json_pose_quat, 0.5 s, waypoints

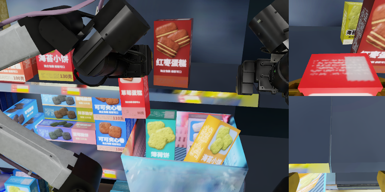R 167 -175 279, 84 -1 -54, -1 -100 1, 94. L 164 124 324, 95 -15 -27, -12 -99 11, 51. Camera -406 -3 479, 91 16 -38, 17 -99 -1
{"right": {"position": [0.167, -0.175, 0.279], "rotation": [0.004, 0.878, -0.001, 0.479], "gripper": 0.094}, "left": {"position": [0.164, 0.124, 0.324], "rotation": [0.082, 0.796, -0.016, 0.600], "gripper": 0.051}}

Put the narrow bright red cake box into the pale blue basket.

{"right": {"rotation": [0.004, 0.878, -0.002, 0.480]}, "left": {"position": [0.159, 0.062, 0.173], "rotation": [0.013, 0.759, -0.001, 0.651], "gripper": 0.044}}
